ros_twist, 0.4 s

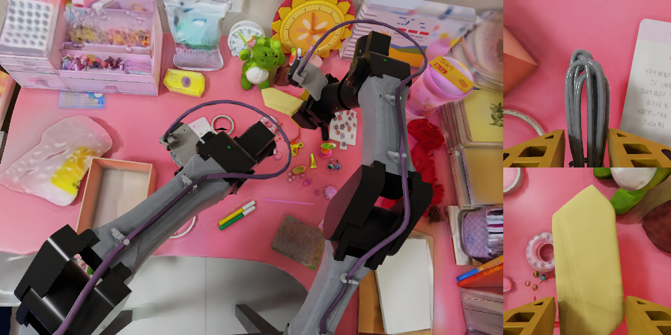R 505 -279 66, 23 45 -86, 87 -49 -2, 44. L 359 -44 58, 30 33 -90, 68 -73 -4, 24. Camera 169 -63 755, 27 -14 -95, -4 -99 14

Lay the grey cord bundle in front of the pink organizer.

right_twist: {linear: {x: 0.001, y: 0.000, z: 0.000}, angular: {x: 0.00, y: 0.01, z: 0.00}}
right_gripper: {position: 0.039}
left_twist: {linear: {x: -0.001, y: 0.000, z: 0.002}, angular: {x: -0.01, y: 0.00, z: 0.00}}
left_gripper: {position: 0.019}
